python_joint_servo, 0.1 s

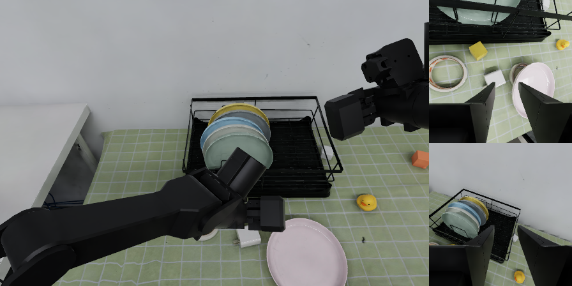R joints 16 70 63 -26 5 -6, 370 -204 361, 83 15 -54, 26 -95 14, 33. L joints -49 98 57 -19 -1 -38, 268 -3 143, 35 -36 -86, -24 -93 29, 33. Camera 9 50 672, 66 0 -75, -5 -100 -5
right.servo_j([0.286, 1.229, 1.104, -0.455, 0.094, -0.108])
right.gripper.move(0.033)
left.servo_j([-0.850, 1.707, 1.000, -0.335, -0.022, -0.662])
left.gripper.move(0.033)

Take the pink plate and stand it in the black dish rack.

right.servo_j([0.256, 1.223, 1.121, -0.482, 0.084, -0.093])
left.servo_j([-0.951, 1.835, 1.097, -0.451, -0.007, -0.800])
